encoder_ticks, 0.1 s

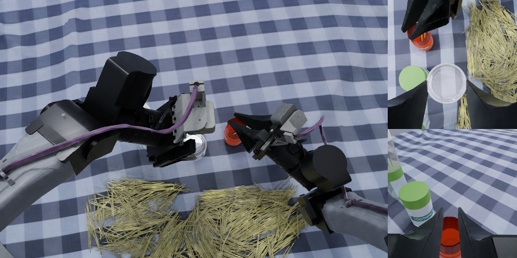R joints 29 119 50 74 -23 3, 422 -53 99, 61 79 8, 79 -61 -2, 18. L joints -34 107 94 -36 37 33, 343 34 164, 10 -79 -60, -99 -14 2, 46. Camera 155 12 757, 34 3 -94, 7 -100 -1
2382,3398,2613,2887,1786,2080,18,1661,3263,3119,1639,2471,2424,46

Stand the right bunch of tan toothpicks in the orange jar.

2379,3324,2621,2829,1783,2079,18,1661,3263,3119,1639,2471,2424,40
